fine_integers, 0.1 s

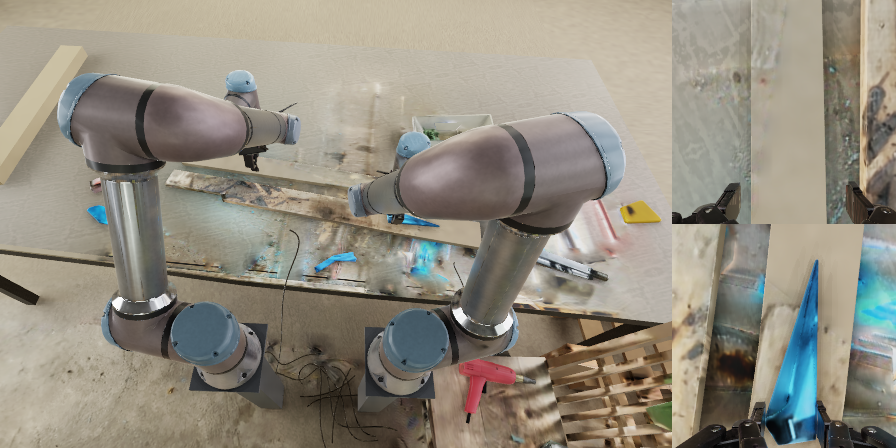R 434 -224 34, 0 0 -100, -100 7 0, 45. L 628 221 44, 0 0 -100, -99 17 0, 87. Camera -189 -41 976, 53 0 -85, 3 -100 2
43426,-22414,3410,-21443,22928,-72,4493,62843,22052,4425,-20272,23978,6,8743

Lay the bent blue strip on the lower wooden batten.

43418,-22415,3033,-21456,22945,-56,438,62855,22049,4447,-20257,23995,-6,8756
